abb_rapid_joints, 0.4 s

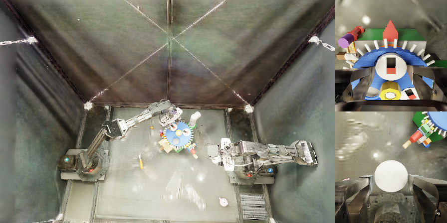R joints -1 -39 28 0 84 0, -2 -254 276, 0 29 -96, 100 0 0, 49. L joints 28 39 -41 -10 89 -104, 221 -32 146, -12 -12 -99, 66 -75 1, 49. Camera -223 0 1250, 44 0 -90, 2 -100 1
T_ROB_R: MoveAbsJ [-0.7,-39.0,27.9,0.1,83.6,-0.1], vmax, fine, tool0;
T_ROB_R: g_MoveTo 49.1;
T_ROB_L: MoveAbsJ [27.9,38.8,-40.6,-9.8,88.5,-103.9], vmax, fine, tool0;
T_ROB_L: g_MoveTo 49.1;

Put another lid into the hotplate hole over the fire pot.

T_ROB_R: g_MoveTo 6.4;
T_ROB_L: MoveAbsJ [27.8,39.1,-40.9,-9.5,88.7,-103.9], vmax, fine, tool0;
T_ROB_L: g_MoveTo 10.7;
